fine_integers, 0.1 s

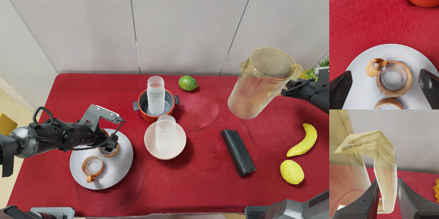R 453 -475 171, 89 17 -42, 18 -98 -2, 23. L 269 193 95, 40 -14 -90, -39 -92 -3, 93. Camera -2 -1 702, 53 -2 -85, -1 -100 2
45306,-47457,17106,-25480,-2087,-16186,2292,26863,19349,9539,29463,-6118,6721,9315

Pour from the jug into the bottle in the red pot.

45401,-47177,20741,-25125,-2172,-16653,0,29494,18233,11282,28113,-6673,9747,9364
